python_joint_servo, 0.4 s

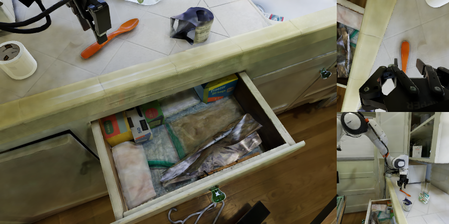R joints -10 29 12 -110 -8 139 89, 627 10 51, 0 1 -100, 99 12 0, 51. Camera 259 98 369, 36 -27 -89, -61 -79 0
arm.servo_j([-0.180, 0.508, 0.205, -1.915, -0.141, 2.424, 1.551])
arm.gripper.move(0.051)

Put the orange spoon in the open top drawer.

arm.servo_j([-0.168, 0.513, 0.191, -1.909, -0.156, 2.429, 1.568])
arm.gripper.move(0.050)
